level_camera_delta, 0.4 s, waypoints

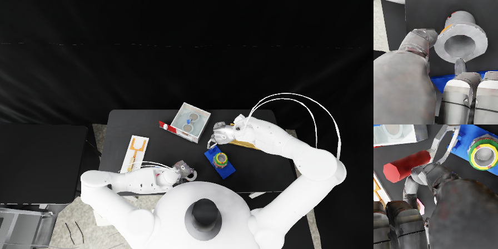R 151 995 438, -15 81 57, 98 3 22, 0, tips -33 -96 186, -33 -99 187, -18 -80 94, 2 -80 88, 23 -81 82. L -11 1195 262, 0 100 0, 60 0 80, 44, tips -43 75 196, -42 127 197, -17 77 97, 3 78 91, 24 78 85. Camera 1295, -1 90 45, 100 1 0

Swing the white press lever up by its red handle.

R493500510503501500500 L500500500500500500502t500501500i500500500
